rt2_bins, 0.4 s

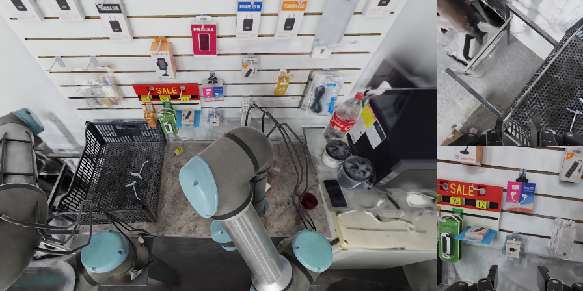R 344 -24 349, 97 6 -23, 9 -99 13, 50. L 271 678 421, 7 6 -100, 64 -77 0, 37. Camera -128 -32 1162, 55 0 -83, 0 -100 0

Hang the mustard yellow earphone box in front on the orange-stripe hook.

0 190 104 137 130 139 123 110 128 128 128 128 128 128 149
